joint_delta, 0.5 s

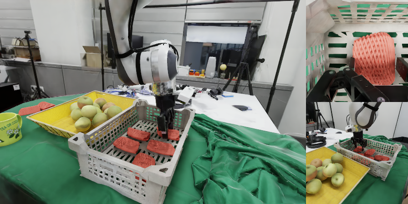R joints -25 42 14 -109 -35 147 -77, 605 -149 37, 0 -18 -98, -100 -4 1, 69. Camera 93 -297 357, 86 38 -34, 42 -91 5

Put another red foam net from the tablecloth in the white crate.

R488404558427526477486500
